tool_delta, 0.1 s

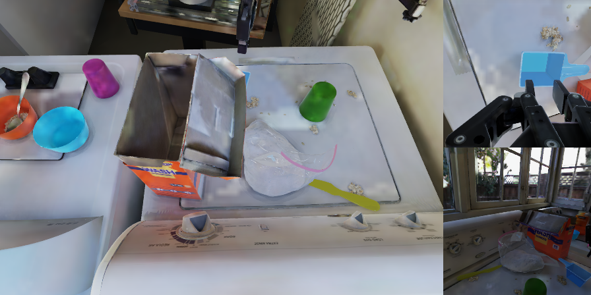R 52 412 489, -5 97 -24, -20 -24 -95, 28. Camera 547, 0 89 45, 100 0 0

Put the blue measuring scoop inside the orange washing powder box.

R501496507498498505501
